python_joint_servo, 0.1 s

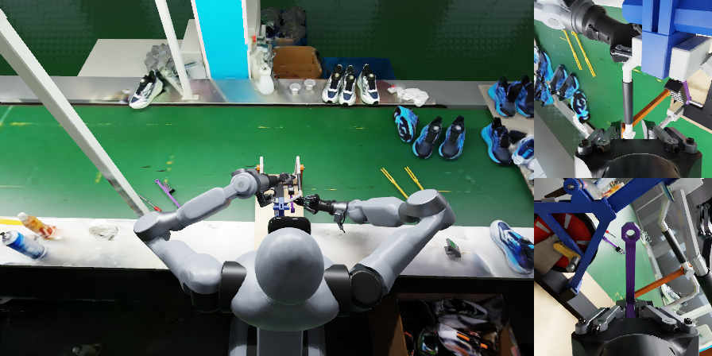R joints -147 -43 62 94 3 35 32, 467 -56 124, 31 93 -21, 54 1 84, 12. L joints 4 -44 30 -118 39 -8 51, 502 -42 249, 50 -62 -61, 0 70 -71, 29. Camera -192 33 1330, 54 2 -84, 3 -100 -1
right.servo_j([-2.564, -0.749, 1.079, 1.632, 0.055, 0.619, 0.556])
right.gripper.move(0.012)
left.servo_j([0.073, -0.770, 0.527, -2.063, 0.679, -0.132, 0.889])
left.gripper.move(0.029)

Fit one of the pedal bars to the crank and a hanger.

right.servo_j([-2.565, -0.728, 1.073, 1.615, -0.007, 0.616, 0.581])
right.gripper.move(0.000)
left.gripper.move(0.028)
